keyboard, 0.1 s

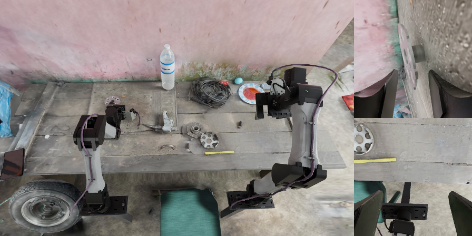R 390 676 452, -3 90 44, 100 1 6, 87. L -373 947 693, -10 29 95, 3 96 -29, 42. Camera 977, 1 84 54, 100 -1 0

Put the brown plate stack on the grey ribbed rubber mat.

L> r9 s12
